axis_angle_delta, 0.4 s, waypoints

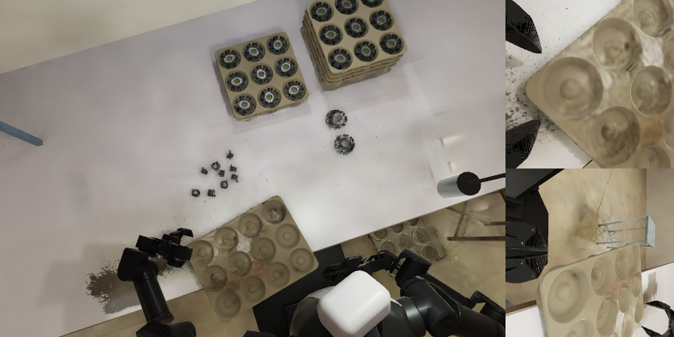R 94 -61 43, 0 84 -55, 100 1 1, 3. L 360 427 32, -22 -35 -91, -84 54 0, 92. Camera 334 166 1464, 18 -6 -98, -31 -95 0

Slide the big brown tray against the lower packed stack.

right position: -0.2 1.7 -1.3; rotation: -0.12 0.24 -0.96 0.2; gripper: 0.2
left position: -0.3 0.3 -1.0; rotation: 0.75 0.63 -0.21 0.5
